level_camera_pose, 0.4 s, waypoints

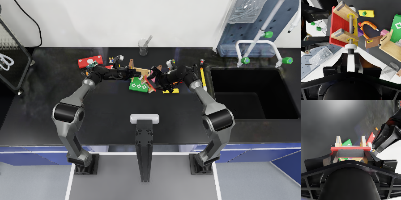R 33 798 567, -59 75 29, -62 -66 43, 58. L -55 791 616, 81 46 37, -58 75 32, 13. Camera 1038, 2 87 50, 100 -2 0
R508700392441575529438434543058 L486698404581546537442575532013

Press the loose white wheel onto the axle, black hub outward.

R508698392440574531439433542017 L488701403581547535442575532000
